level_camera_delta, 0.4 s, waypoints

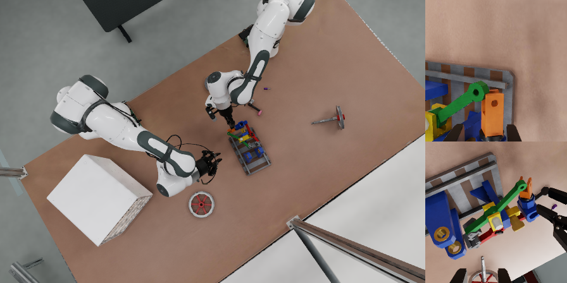R 18 1197 142, 65 61 45, -25 -39 89, 27. L 90 1315 338, 26 88 -40, -40 47 78, 36. Camera 1466, -1 98 18, 100 1 0

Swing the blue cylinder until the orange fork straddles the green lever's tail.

R500500500499500501499 L500501501500500500501
